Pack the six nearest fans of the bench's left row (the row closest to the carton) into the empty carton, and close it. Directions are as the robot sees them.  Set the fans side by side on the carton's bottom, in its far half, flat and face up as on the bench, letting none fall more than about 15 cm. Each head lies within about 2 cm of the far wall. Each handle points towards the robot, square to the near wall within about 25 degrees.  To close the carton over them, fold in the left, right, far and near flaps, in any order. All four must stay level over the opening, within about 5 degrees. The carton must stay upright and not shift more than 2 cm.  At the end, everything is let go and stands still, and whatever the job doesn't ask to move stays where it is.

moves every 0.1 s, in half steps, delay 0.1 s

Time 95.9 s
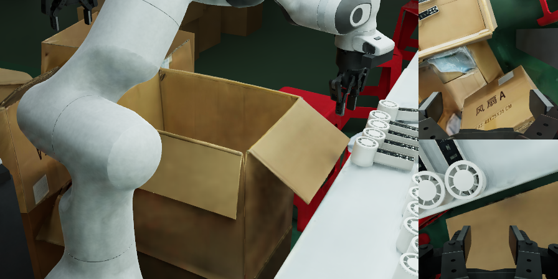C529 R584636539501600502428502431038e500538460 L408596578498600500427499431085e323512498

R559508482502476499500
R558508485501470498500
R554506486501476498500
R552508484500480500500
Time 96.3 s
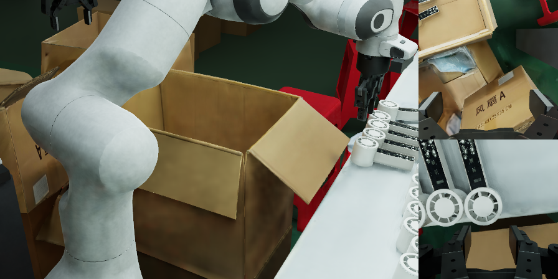C529 R596638535502600503443504418038e506544459 L408596578498600500427499431085e323512498

R543506489500480500500
R541504490500482500500
R536504489500486500500
R523502493500490500500
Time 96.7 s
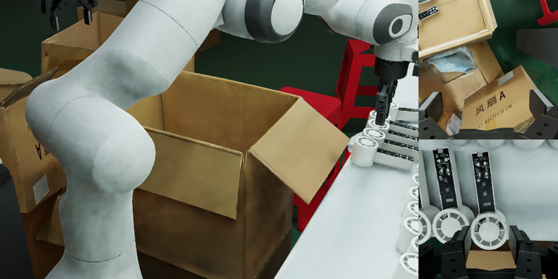C529 R605639532501600504454504411038e511550458 L408596578498600500427499431085e323512498

R518502497500492500500
R515504495500492500500
R519502494500494500500
R517502495499494498500
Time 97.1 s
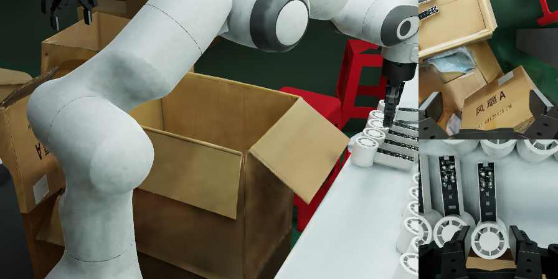C529 R608640531501600505460505408038e513553457 L408596578498600500427499431085e323512498

R515502495499494498500
R513502496500494500500
R513502496
R508502498
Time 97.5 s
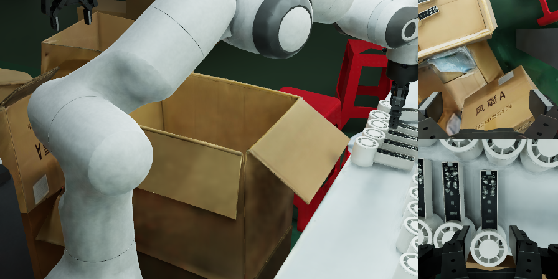C529 R611640531502600505464505407038e514555457 L408596578498600500427499431085e323512498

hold
hold
hold
hold
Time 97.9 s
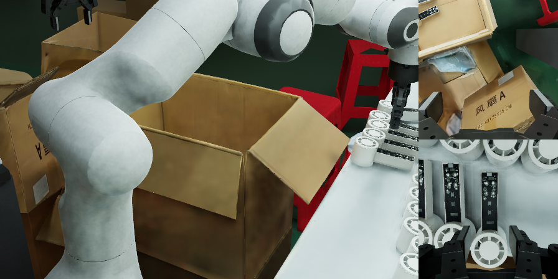C529 R611640531501600505464505407038e515556457 L408596578498600500427499431085e323512498

hold
hold
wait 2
R510528497
R518556497
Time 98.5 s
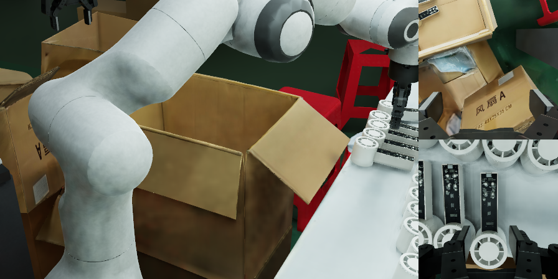C529 R612641530501600505464505407038e516559457 L408596578498600500427499431085e323512498

R524576495500498500500
R520570498
R513552502
R507542504
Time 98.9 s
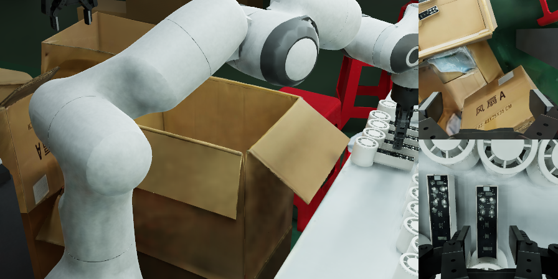C529 R615655529501600504465504407038e518568458 L408596578498600500427499431085e323512498

R505538503
R504526501
R504518501
R502516501
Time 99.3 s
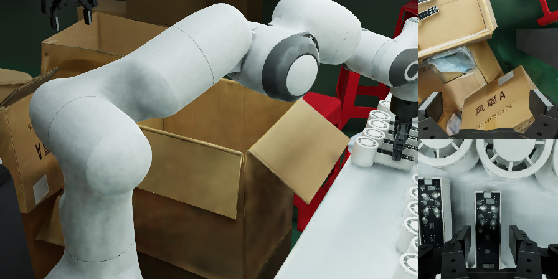C529 R616662530501600504465504407038e519574459 L408596578498600500427499431085e323512498

R501518502
R501516504
R501512504
R501512502
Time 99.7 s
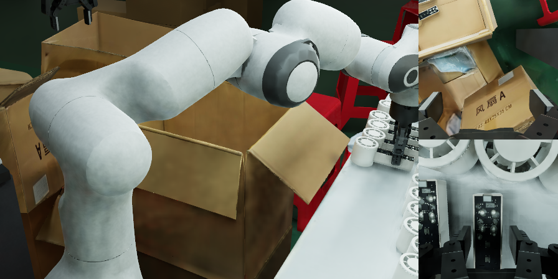C529 R616665530501600504465505407038e520577459 L408596578498600500427499431085e323512498

R500514500
R502508501
R502504501
hold
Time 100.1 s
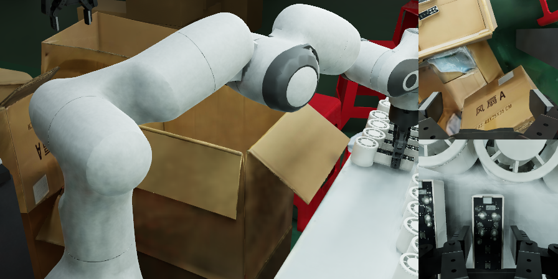C529 R616668530501600504465505407038e520579459 L408596578498600500427499431085e323512498

R500500500500500500462
R500500500500500500462
R500500500500500500465
R500500500500500500473
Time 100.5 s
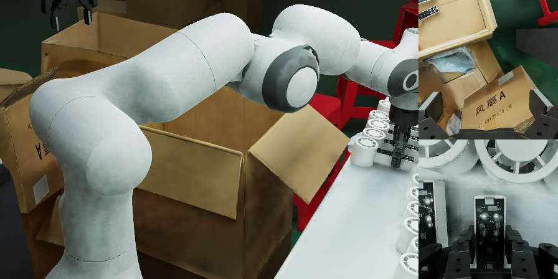C529 R616668530501600504465505407026e520579459 L408596578498600500427499431085e323512498

R500500500500500500473
R500500500500500500473
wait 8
R498472499
R497446497
R492402494
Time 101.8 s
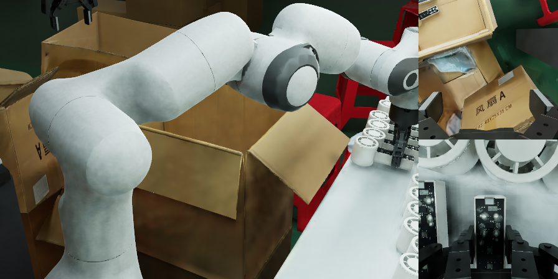C529 R616665530502600504465505407026e519576459 L408596578498600500427499431085e323512498

R489384491500502500490
R458398500499514502490
R432418510495526504490
R410438521495532504490
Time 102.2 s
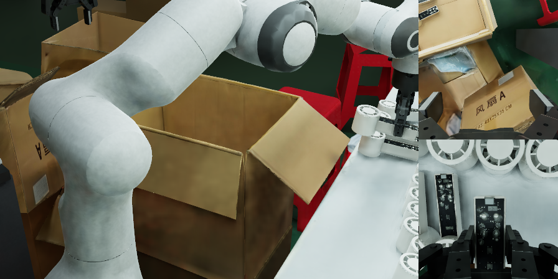C529 R612643530501600504458504409026e516558457 L408596578498600500427499431085e323512498

R413436522494534502490
R438452510496526501490
R461470503496516501490
R487492498498508501490
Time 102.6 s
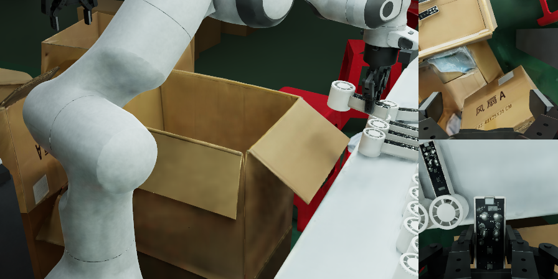C529 R596632534500600500441500420026e506544458 L408596578498600500427499431085e323512498

R497498497
R501496498
hold
hold
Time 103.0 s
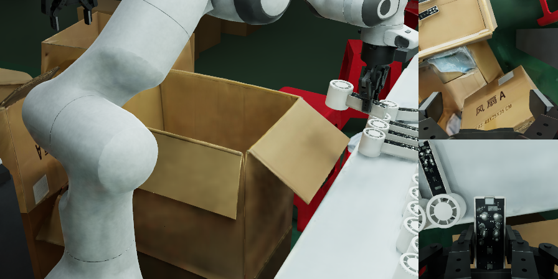C529 R595632534500600499439499421026e506543458 L408596578498600500427499431085e323512498

hold
hold
hold
hold
hold
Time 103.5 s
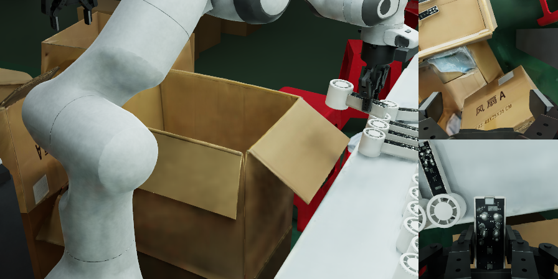C529 R595631534500600499439499421026e504541458 L408596578498600500427499431085e323512498

hold
R472500511502508499490
R443500519502516499490
R426500524499520498490
R430500523498520499490
R439502520500520500490
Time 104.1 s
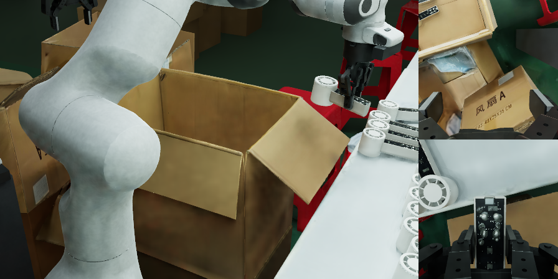C529 R584631538500600500430500429026e499536458 L408596578498600500427499431085e323512498

R437502521500520500490
R434500522500520500490
R432500525499520498490
R436500523499520498490
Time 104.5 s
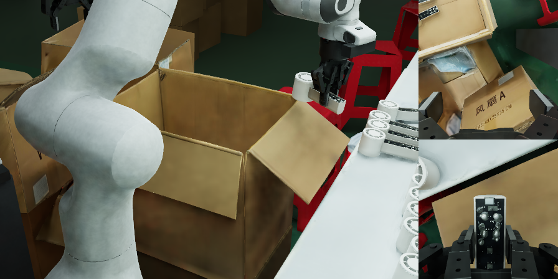C529 R570631543499600500420499440026e493531459 L408596578498600500427499431085e323512498

R435500522499520498490
R435500522500522500490
R436500523502522499490
R436502523500520500490
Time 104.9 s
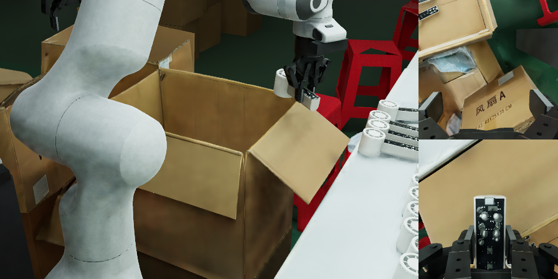C529 R556631548499600500412499453026e487527459 L408596578498600500427499431085e323512498

R434500522499520498490
R434500524499520498490
R434498524499520498490
R437500521499522498490
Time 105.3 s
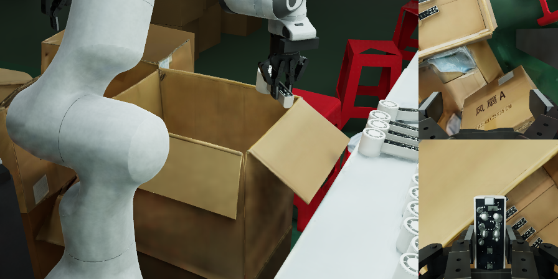C529 R542631553499600500406499467026e481525460 L408596578498600500427499431085e323512498

R438500523499520498490
R436500523499520498490
R436500523500520500490
R438500523500520500490
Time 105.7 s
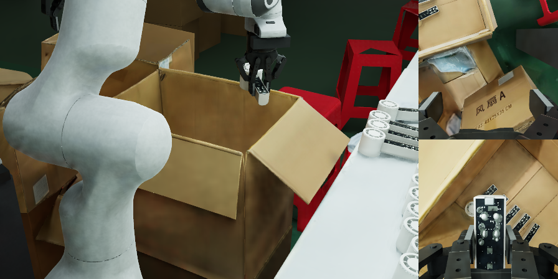C529 R528631558500600500402499482026e476523460 L408596578498600500427499431085e323512498

R436504523500520500490
R435506526499520498490
R435508526501518498490
R439516527501516498490
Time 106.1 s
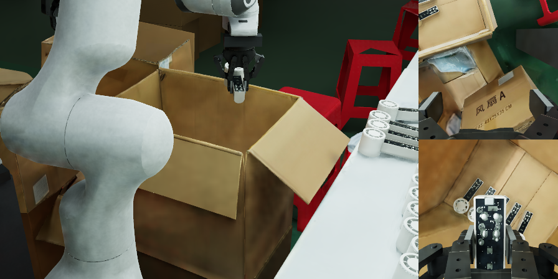C529 R514632563499600500400499496026e471523462 L408596578498600500427499431085e323512498

R444524527500516500490
R446528529500516500490
R448534535500512500490
R450540534502510499490
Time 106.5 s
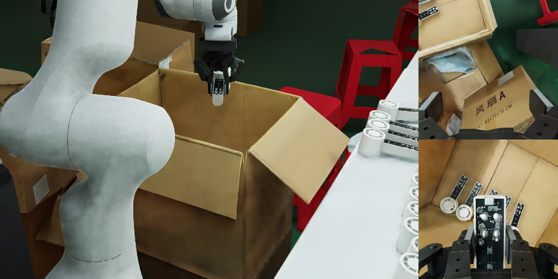C529 R502637568499600500400499508026e467525465 L408596578498600500427499431085e323512498

R453544533500510500490
R459550531502508499490
R464552532500506500490
R466554533502506501490
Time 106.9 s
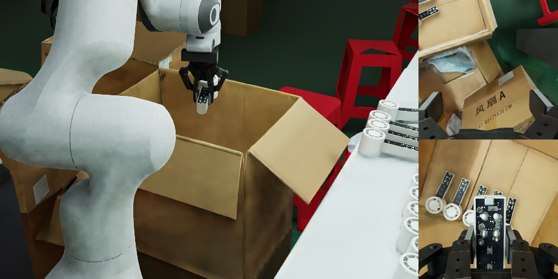C529 R492648574500600501401500515026e465531472 L408596578498600500427499431085e323512498

R468558533
R468556533502504499490
R467556529
R466558531502504499490
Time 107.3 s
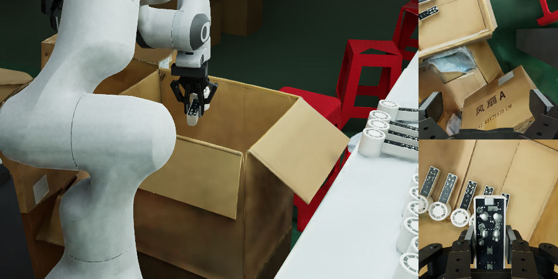C529 R486658579499600501401499517026e463537477 L408596578498600500427499431085e323512498

R468558533
R470558532501504502490
R468556533
R468556533502504501490
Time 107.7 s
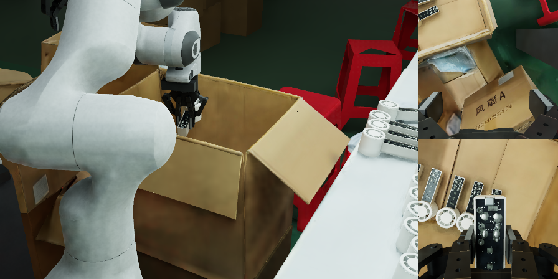C529 R479670584499600501402499520026e461547483 L408596578498600500427499431085e323512498

R466558531
R466560531502504501490
R467558531
R468556533501504502490
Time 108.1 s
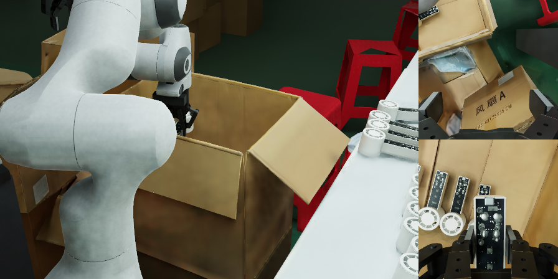C529 R472684591498600503402498522026e459559489 L408596578498600500427499431085e323512498

R469558530
R469560530500504500490
R474562531
R481564527500504500490
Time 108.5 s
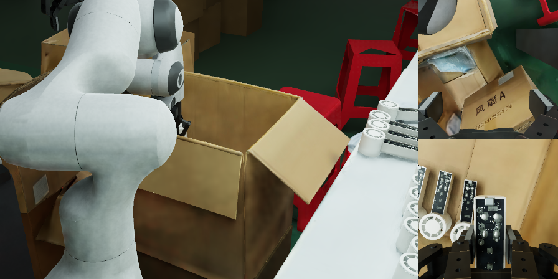C529 R466695595498600503403498524026e457572492 L408596578498600500427499431085e323512498

R488566522
R493564519
R494540514
R498530513
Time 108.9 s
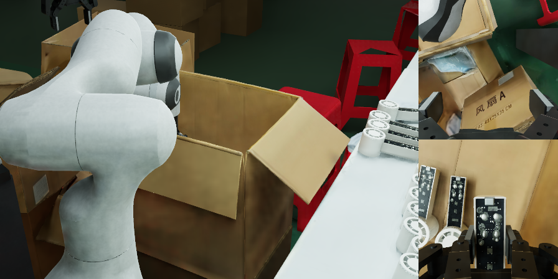C529 R463708599498600503403498526026e456587493 L408596578498600500427499431085e323512498

R501526510
R500536508
R502534506
R500522506
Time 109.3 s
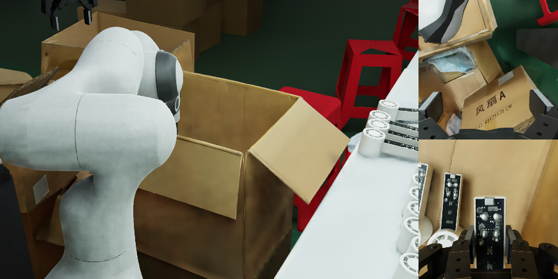C529 R463714600498600503403497525026e456597492 L408596578498600500427499431085e323512498

R502506506
R503508503
R502514501
R503516503
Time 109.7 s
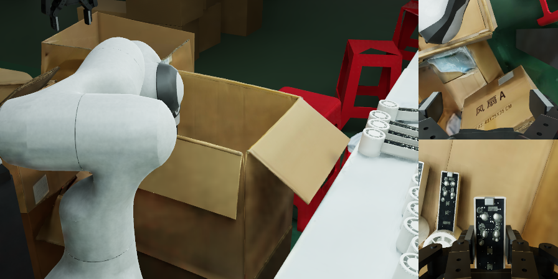C529 R463716601498600503403497525026e457604491 L408596578498600500427499431085e323512498

R501516504
R503512503
R503508503
R504504501e503514495
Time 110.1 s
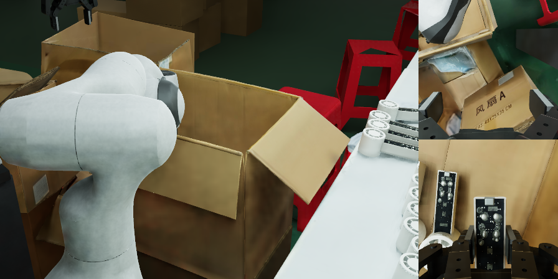C529 R463720601498600503403497525026e457612489 L408596578498600500427499431085e323512498

R504502501e502496501
R504500501501502502514e500484506
R502500501501502502512e498484507
R502500499500500500512e498484507
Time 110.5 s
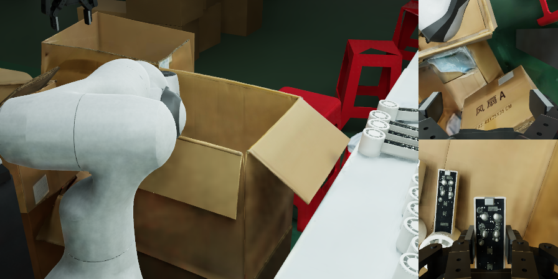C529 R463720602498600503403497526033e458615488 L408596578498600500427499431085e323512498

R499500498500500500505e496482507
R502502499e496482507
Re498482507
Re497486505
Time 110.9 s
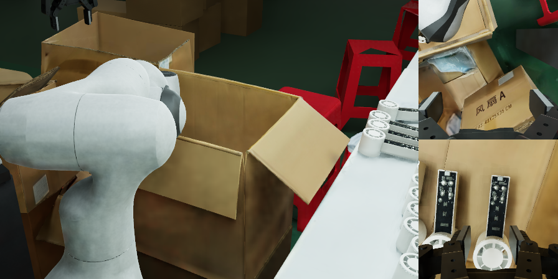C529 R463720602498600503403497526038e458614488 L408596578498600500427499431085e323512498

Re497486505
Re497486505
Re497484505
Re495484506
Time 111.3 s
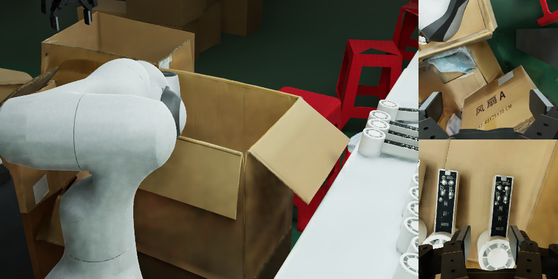C529 R463720602498600503403497526038e458615488 L408596578498600500427499431085e323512498

Re495484506
Re495484506
Re496484507
Re496482507
R505472490
R511444482
R515418473e508300539
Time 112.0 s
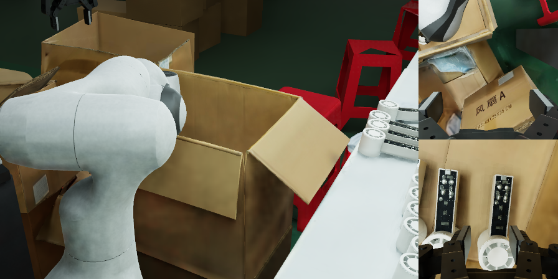C529 R464717602498600504403497526038e458606489 L408596578498600500427499431085e323512498

R512430471e504352522
R518446470501504502500e507392504
R528460469
R535446464501504502500
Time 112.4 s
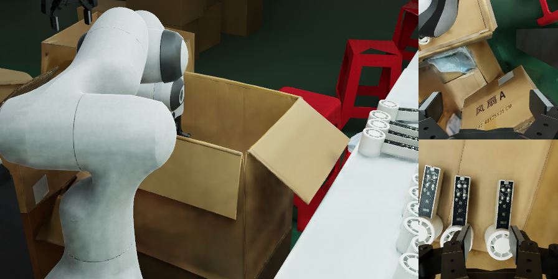C529 R468705597497600504404496527038e460581493 L408596578498600500427499431085e323512498

R524450474
R520456475501504502500
R522462470
R533444463501504502500
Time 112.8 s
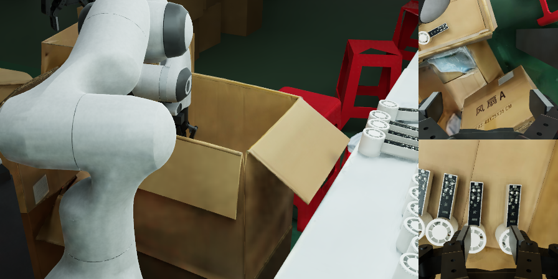C529 R472696592497600504404496529038e462569491 L408596578498600500427499431085e323512498

R525450474
R522458475499504502500
R520460471
R531440465501504502500
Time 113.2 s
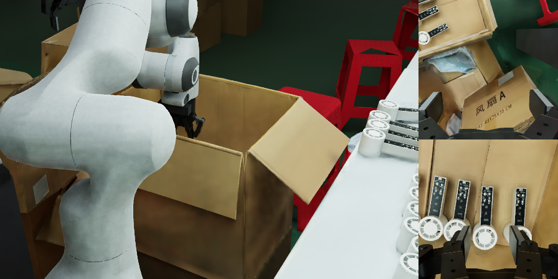C529 R477686587496600503405495531038e465558488 L408596578498600500427499431085e323512498

R525450474
R523460472501502502500
R522460470501504502500
R531440465
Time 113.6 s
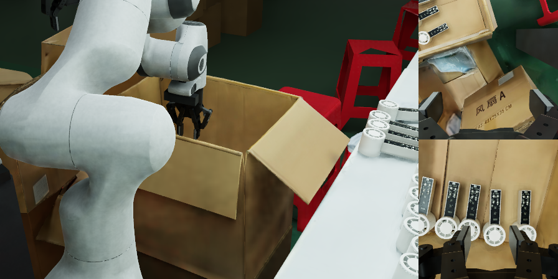C529 R483676582495600504406494533038e467548483 L408596578498600500427499431085e323512498

R525450472501504502500
R521460473
R521460473501504502500
R533440465
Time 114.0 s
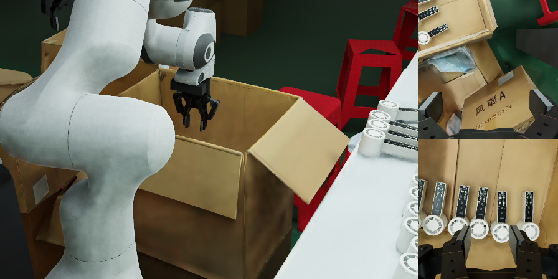C529 R488666577494600504407493535038e468540478 L408596578498600500427499431085e323512498

R527452471
R521462473499504502500
R521460473
R533440465501504502500
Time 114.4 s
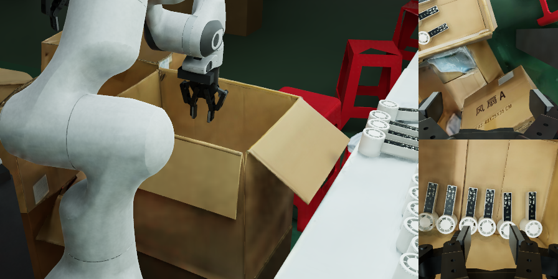C529 R494655571493600504408492538038e470531471 L408596578498600500427499431085e323512498

R525450472
R520464469501506504500
R523466466502508506500
R535448456504510505500
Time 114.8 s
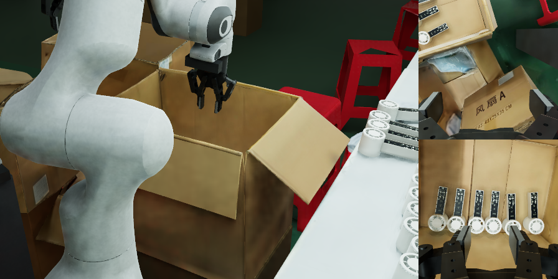C529 R498647567492600505409490540038e470526465 L408596578498600500427499431085e323512498

R526458467503506503500
R517476466504508507540 L523520499506496505460
R521484458507516510540 L546538501509492510460
R537470443512518511540 L561552500512492511460
